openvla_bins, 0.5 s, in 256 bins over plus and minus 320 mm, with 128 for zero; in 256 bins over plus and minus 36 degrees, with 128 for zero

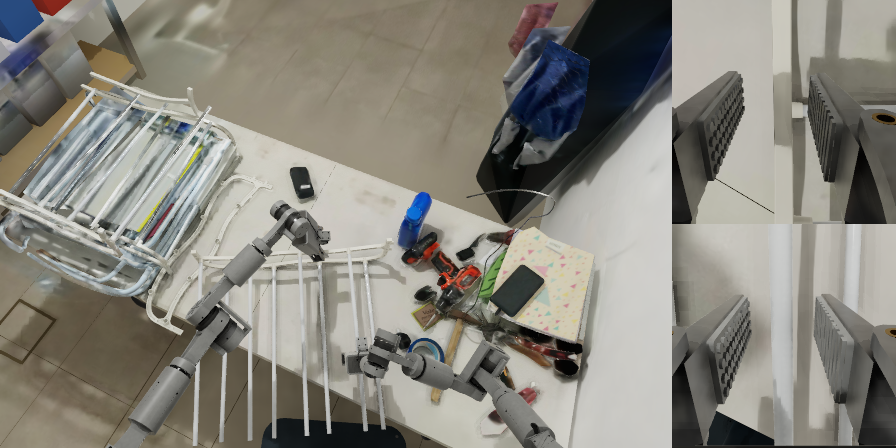R 65 366 1204, -4 20 98, 100 -6 6, 33. L -38 75 1311, 29 34 90, 5 93 -37, 34. Camera 1307, 2 -49 -87

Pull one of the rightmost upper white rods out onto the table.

128 128 128 128 128 128 114 129 129 130 129 127 126 113
